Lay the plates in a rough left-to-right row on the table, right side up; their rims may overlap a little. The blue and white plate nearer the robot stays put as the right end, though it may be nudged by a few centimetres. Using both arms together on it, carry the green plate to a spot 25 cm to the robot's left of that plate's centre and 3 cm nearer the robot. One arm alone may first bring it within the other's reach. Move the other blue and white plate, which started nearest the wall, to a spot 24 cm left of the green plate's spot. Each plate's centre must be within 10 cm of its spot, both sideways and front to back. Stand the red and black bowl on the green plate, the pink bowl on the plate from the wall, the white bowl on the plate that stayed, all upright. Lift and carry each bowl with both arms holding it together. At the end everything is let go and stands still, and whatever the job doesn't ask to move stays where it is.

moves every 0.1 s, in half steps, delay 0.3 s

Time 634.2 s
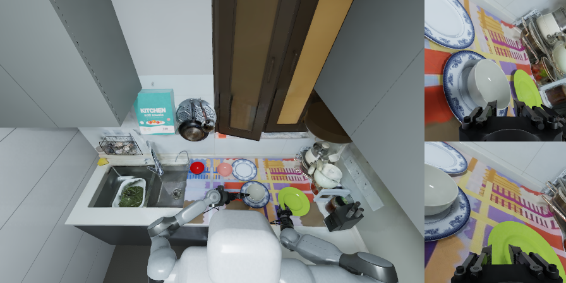C547 R619799373523552582585448509030e644696262 L557788385585545528552420470031e419758317

R585520440492468441500 L484488444471508478500
R577526443491468444500 L489492451474508480500
R574530446491470446500 L491498457477506483500e476490493
R558534460494478458500 L492508477485502486500e479482507
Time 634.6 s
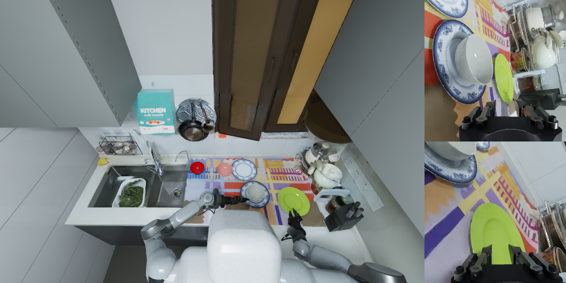C547 R633801363521546586551419530030e644692254 L554783373594532514534407487034e412757314

R538540470494484470500 L494518483491502493500
R511526488495490487500 L497516492495502498500
R504514494497496497500 L497506499
R499504498
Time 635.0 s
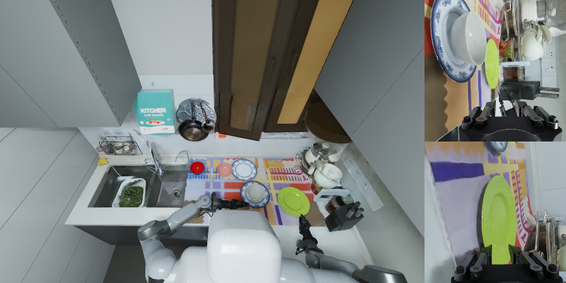C547 R645805355520542589514409540030e643690254 L553782365597522506522403499035e408755312

R501504497
hold
hold
R503526508
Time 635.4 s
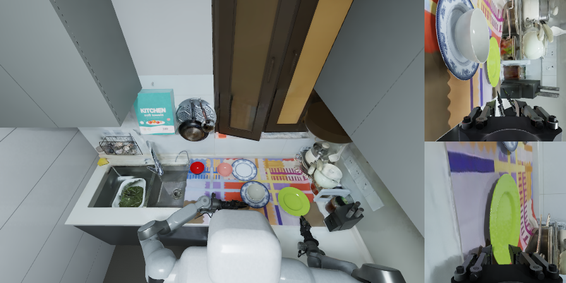C547 R646807354518543589510410542030e644692256 L552784365597522505522402500035e408755312

R503550516499502498500
R502542529
R497522539 Le489474523
R506504540 Le487468528
R505502538 L497504499
R504502522502500499471
